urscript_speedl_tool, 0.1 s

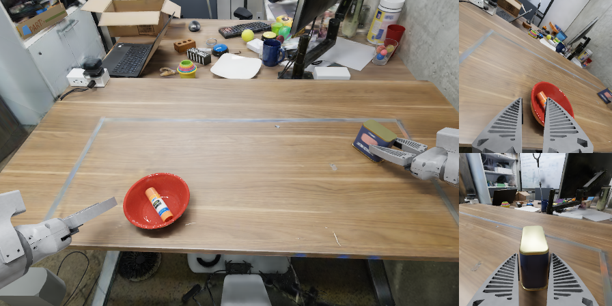R 440 580 571, -45 38 81, 88 1 48, 61. L -290 531 336, 38 51 77, 84 -53 -7, 45. Camera 632, -1 73 68, 100 1 0

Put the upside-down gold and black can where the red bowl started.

speedl(in_tool([-0.006, -0.003, -0.073, 0.00, 0.00, -0.03]), a=5) # right
rq_move(43) # right
speedl(in_tool([0.000, 0.000, 0.000, 0.00, 0.00, 0.00]), a=5) # left
rq_move(156) # left
